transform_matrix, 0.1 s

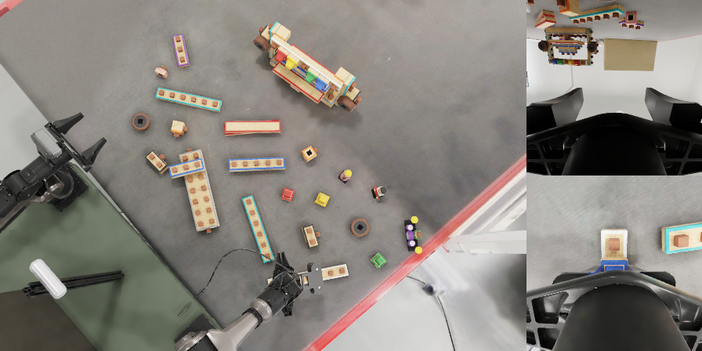R 291 -333 39, 0 1 -100, 53 85 1, 30. L 182 304 171, 99 2 -13, -2 100 -4, 86. Camera 304 -226 1498, 10 10 -99, 74 -68 0
right matrix: -0.851 0.526 0.001 0.291 0.526 0.851 0.006 -0.333 0.002 0.005 -1.000 0.039; gripper: 0.030
left matrix: -0.133 -0.025 0.991 0.182 -0.039 0.999 0.020 0.304 -0.990 -0.036 -0.134 0.171; gripper: 0.086

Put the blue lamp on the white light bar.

right matrix: -0.851 0.526 -0.011 0.286 0.525 0.851 0.012 -0.332 0.015 0.005 -1.000 0.034; gripper: 0.018
